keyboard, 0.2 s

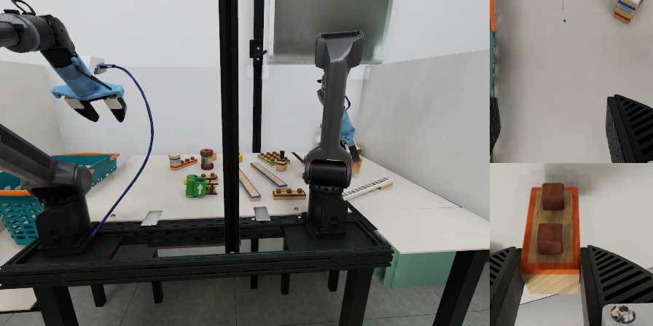R 392 238 818, 47 88 5, 19 -15 97, 31. L -387 83 681, 1 75 66, 100 -1 -1, 59. Camera 318, 0 31 95, 100 0 0

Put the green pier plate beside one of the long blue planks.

R> d1 r1 s1 i7 e4 j2 x31
